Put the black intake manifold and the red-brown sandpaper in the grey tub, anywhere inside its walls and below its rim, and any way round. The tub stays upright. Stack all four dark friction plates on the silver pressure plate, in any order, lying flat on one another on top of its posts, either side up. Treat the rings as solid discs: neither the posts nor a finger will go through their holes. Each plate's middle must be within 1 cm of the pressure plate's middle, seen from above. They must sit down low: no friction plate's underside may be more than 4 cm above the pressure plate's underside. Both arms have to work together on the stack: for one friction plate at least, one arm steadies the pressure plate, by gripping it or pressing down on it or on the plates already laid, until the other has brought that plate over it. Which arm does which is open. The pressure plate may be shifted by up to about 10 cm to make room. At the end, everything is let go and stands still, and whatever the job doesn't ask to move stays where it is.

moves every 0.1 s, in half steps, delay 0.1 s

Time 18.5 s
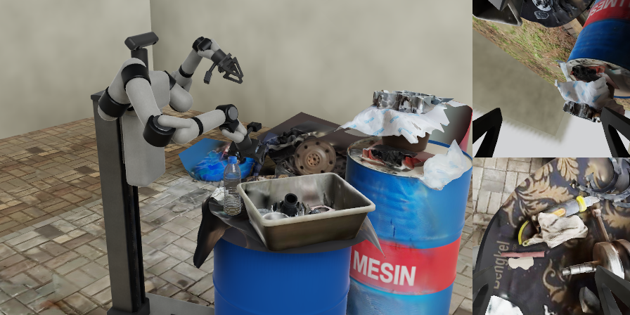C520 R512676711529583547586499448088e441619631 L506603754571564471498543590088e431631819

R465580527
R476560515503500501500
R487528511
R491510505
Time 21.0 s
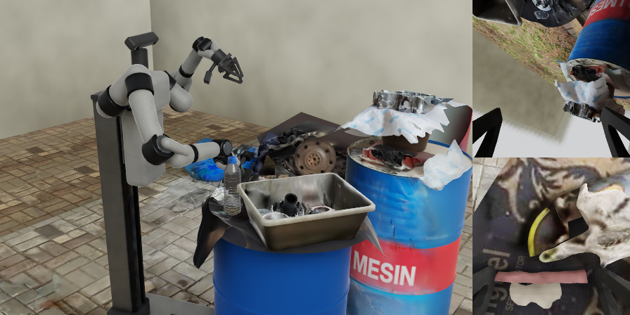C520 R509702716531582549585499448088e439633636 L506603754571564471498543590088e431631819

R494502502
R495502504
R495502504
R495502504
R494502502
R494502502
R496502501
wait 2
R496502501501500502477
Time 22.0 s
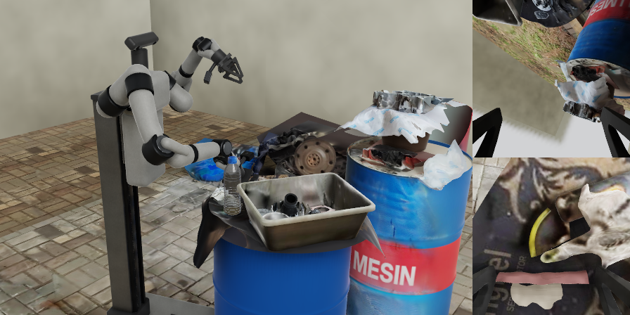C520 R509702716530582549586499448088e439634636 L506603754571564471498543590088e431631819

R496502501501500502477
R498500501501500502489
R498500501501500502495
R498500501501500502495
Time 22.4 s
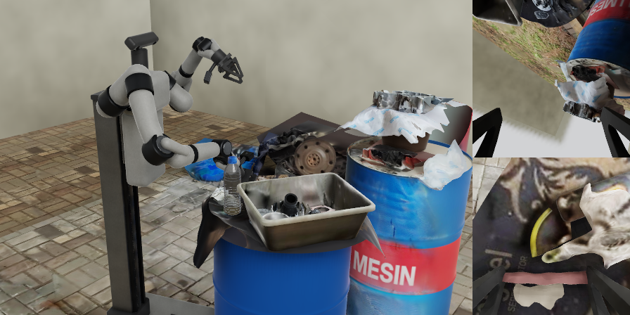C520 R509703717530582549586500449071e439633636 L506603754571564471498543590088e431631819

R500500500501500502495
R494482489501500502505
R488462479
R498432475
R518414466
R536386470
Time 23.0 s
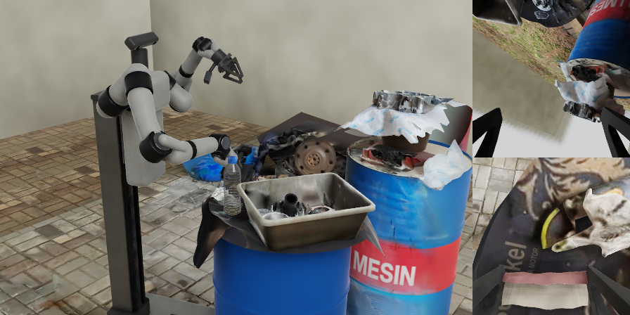C520 R508692714529581551586502449071e438627633 L506603754571564471498543590088e431631819

R535378473
R540382458
R543390442
R550420410496512499500
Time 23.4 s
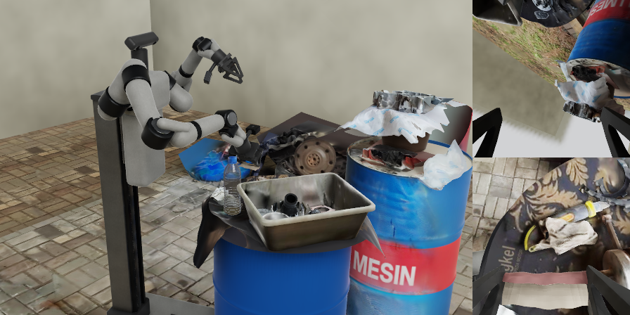C520 R516669707528581551586501450071e440616629 L506603754571564471498543590088e431631819

R557442386494524502500
R558472366493528505500
R556490361493526505500
R548494362495524504500
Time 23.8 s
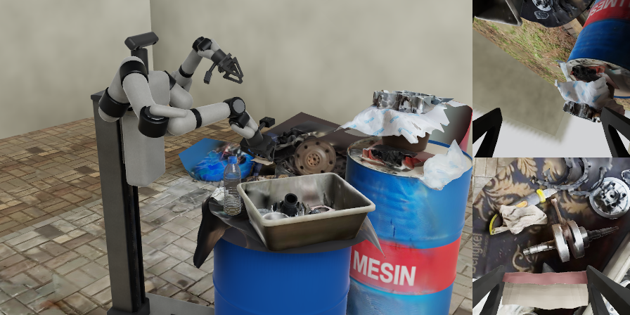C520 R527662684533584543577502436071e437607626 L506603754571564471498543590088e431631819

R545490358494526502500
R526494359494532502500
R507500361495538504500
R498508358496540506500
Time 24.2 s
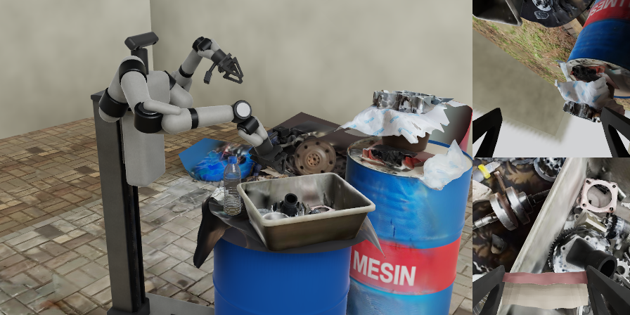C520 R534661657540586533562501422071e434604623 L506603754571564471498543590088e431631819

R492514354496540506500
R491536376496536506500
R496550395495532504500
R499576443497518503500
